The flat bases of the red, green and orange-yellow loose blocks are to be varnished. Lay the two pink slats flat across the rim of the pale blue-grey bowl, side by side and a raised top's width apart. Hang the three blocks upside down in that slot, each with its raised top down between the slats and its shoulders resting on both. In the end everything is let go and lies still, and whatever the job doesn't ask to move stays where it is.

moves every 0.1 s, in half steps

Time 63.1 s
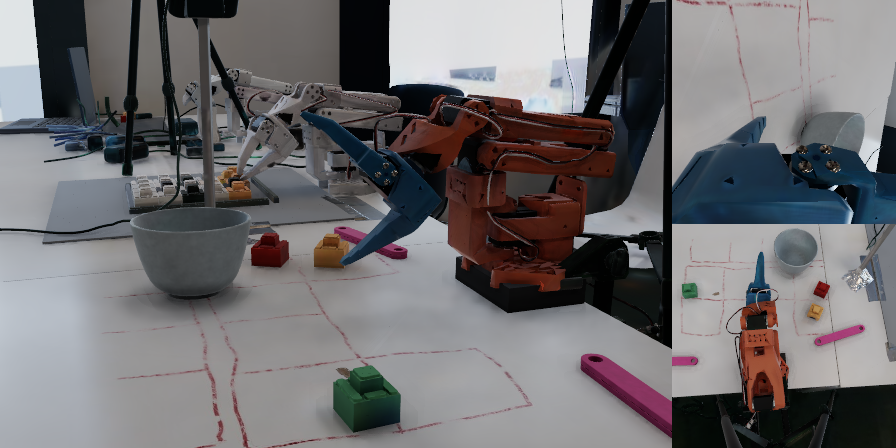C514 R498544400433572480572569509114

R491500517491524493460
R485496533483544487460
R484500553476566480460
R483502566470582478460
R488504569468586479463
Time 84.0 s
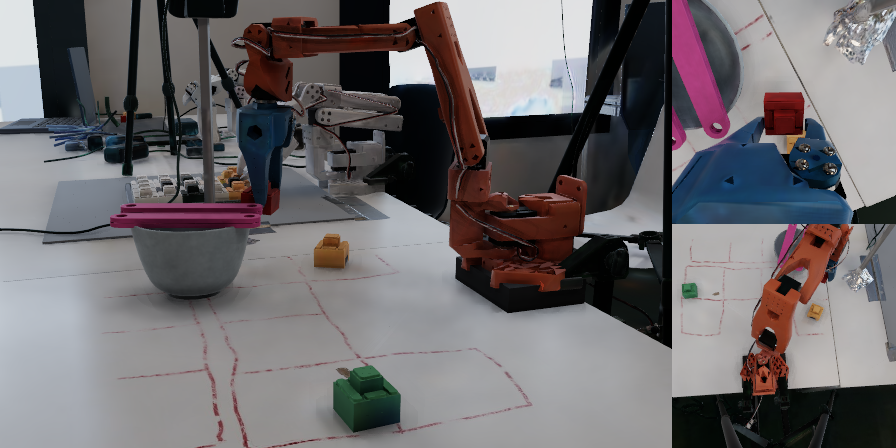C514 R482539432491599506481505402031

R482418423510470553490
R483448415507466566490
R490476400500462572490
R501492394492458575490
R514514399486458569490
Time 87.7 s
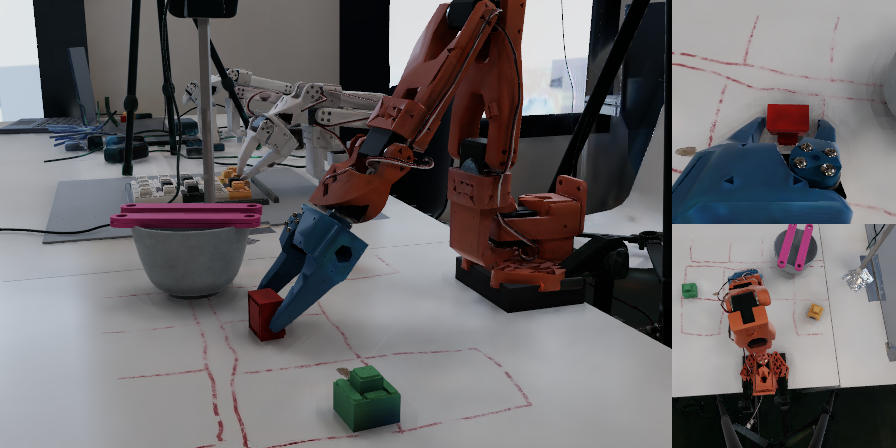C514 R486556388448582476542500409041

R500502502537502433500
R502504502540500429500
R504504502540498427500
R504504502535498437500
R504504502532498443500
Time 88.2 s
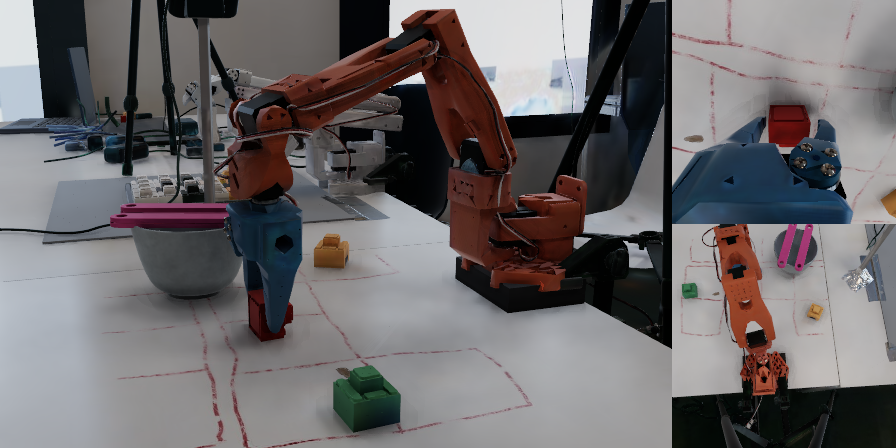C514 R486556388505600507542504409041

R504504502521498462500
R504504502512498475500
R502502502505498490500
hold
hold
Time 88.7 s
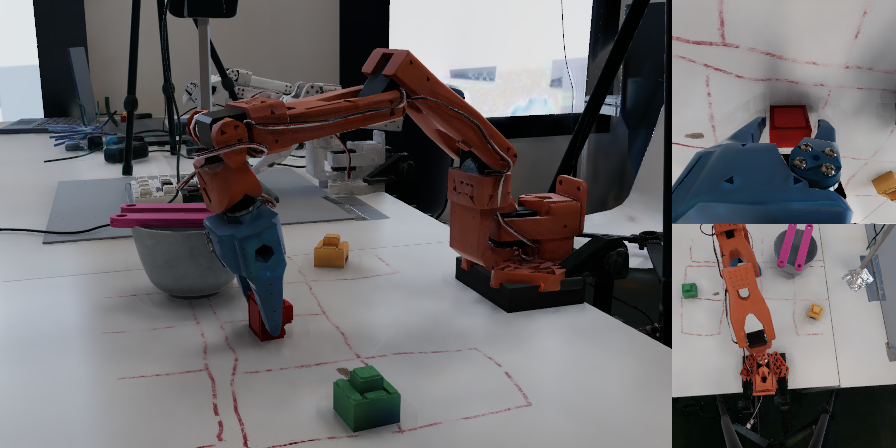C514 R486557388519597514542505409041

hold
R501500508502500498460
R497498512500504498460
R499500508500504498470
R498500506500502498470
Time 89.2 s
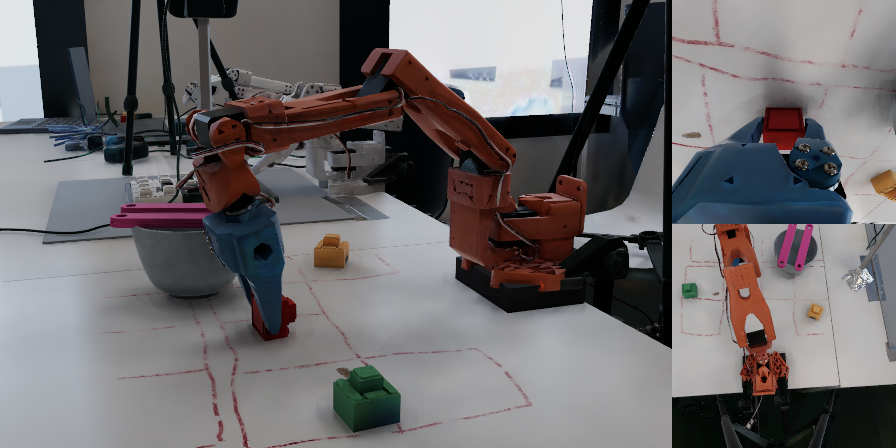C514 R486557389519597514542505409030

R498492502496500504470
R494486500493500513490
R490462501484502529490
R490442503477502544490
R468424521471516563490
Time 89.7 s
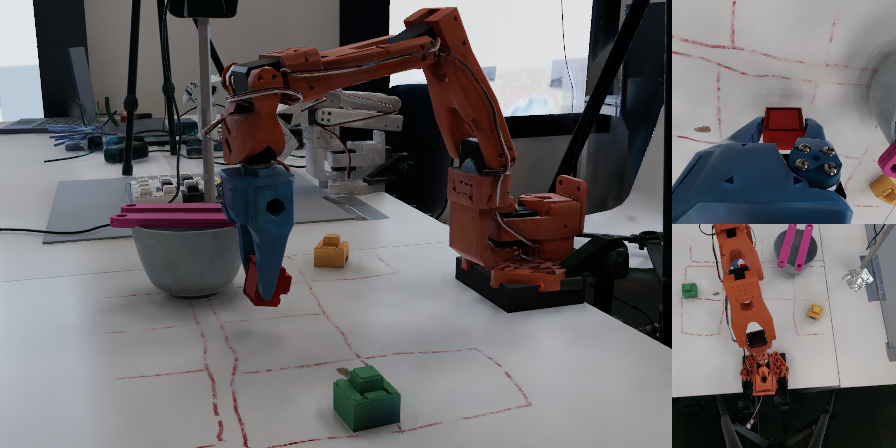C514 R485549388500600504540504409030

R447418536468528573490
R438420549468532579490
R438426555472532580490
R443448563478532580490
R447464568483532582490
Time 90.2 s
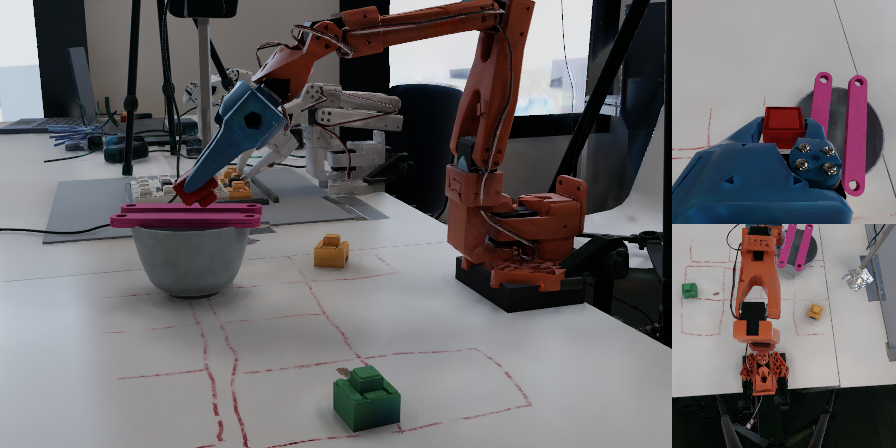C514 R469531400432573489516499401030

R456478572488530577490
R458482574492528573490
R460504553496520548490
R461526533498512526490
R475526514497506512490
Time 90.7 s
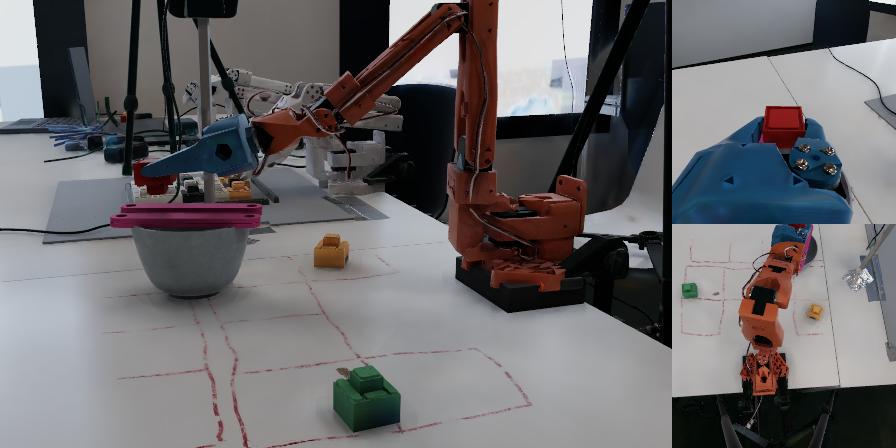C514 R457530415404527502498497400030

R489518507
R496506504
R498500504
R500496504
R500496504
R498496504
R498498504
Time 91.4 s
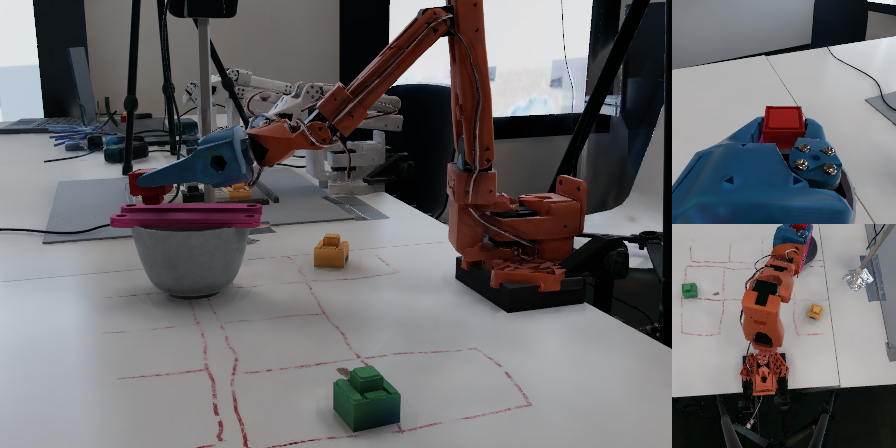C514 R456532415403526502497496400030

R500496504
R500498502
hold
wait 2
R498510498504498500490
R496518500
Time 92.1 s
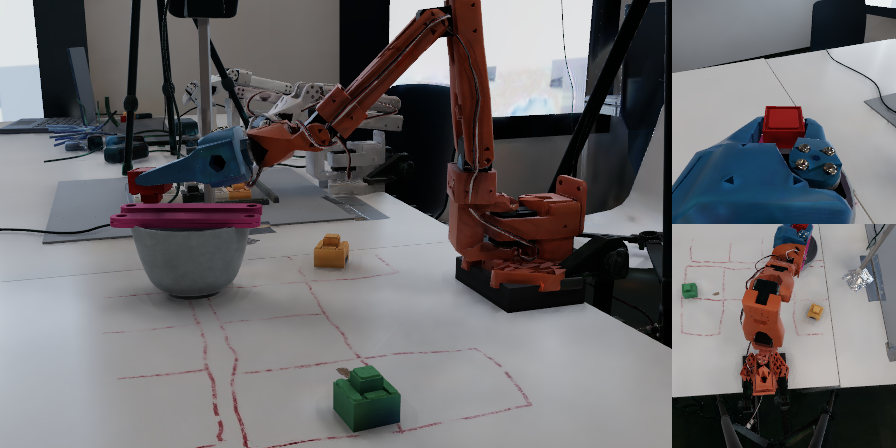C514 R456532415403525502497496400030

R498524500
R500520500
R500512500
R500506500
hold
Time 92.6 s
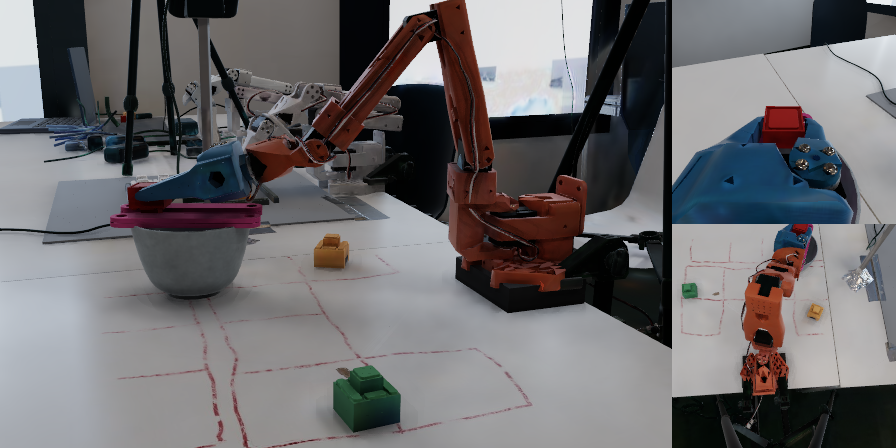C514 R456535415403525502497496400030

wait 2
R500508500504498500490
R500512500
R500508500
R502508500
R502506498
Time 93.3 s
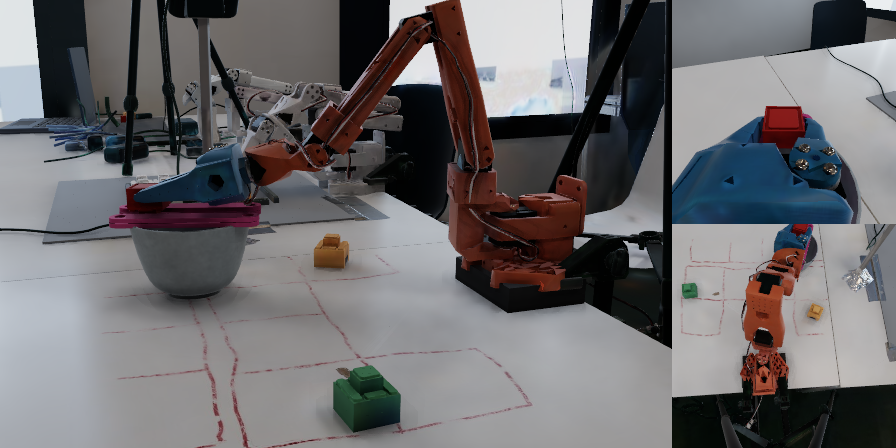C514 R455535415403523502497497400030

R502508500
R502506500
R502506500
R502506500
R500504498
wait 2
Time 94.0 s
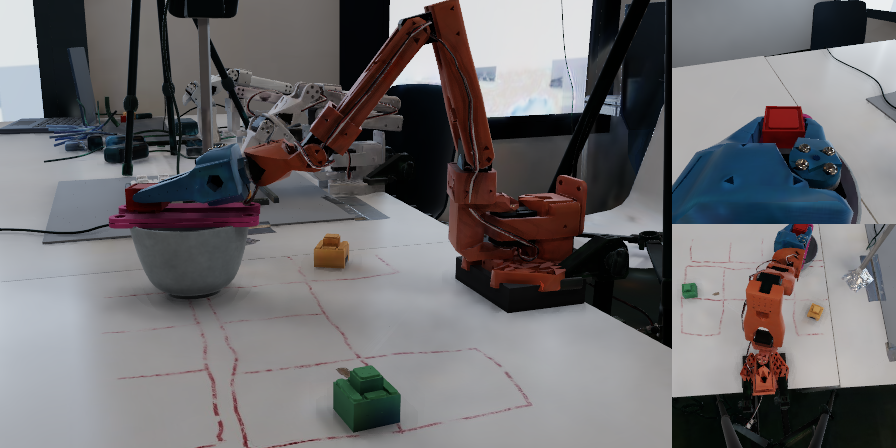C514 R455535415403523502497498400030

hold
R500502500502500500517
R500500500502500500517
R502502494500498498515
R499496486500496502500
R507490491
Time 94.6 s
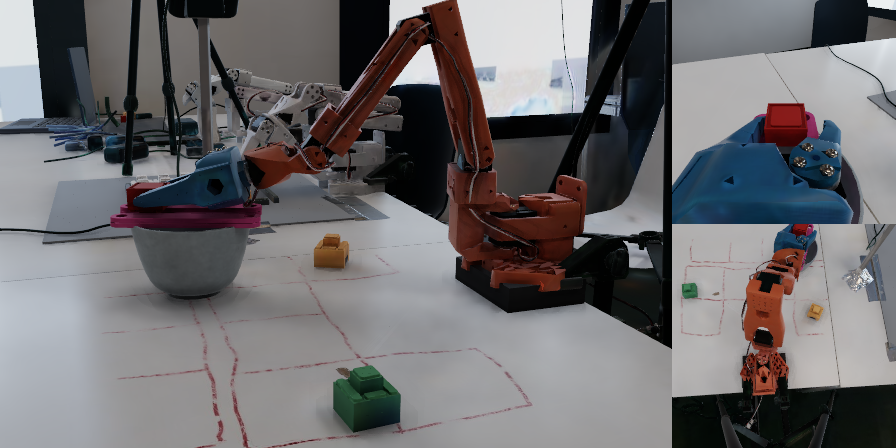C514 R456536415403524502498498400046

R518482495500498500500
R524468498
R530462498
R539458509501502492500
R546460520502508480500
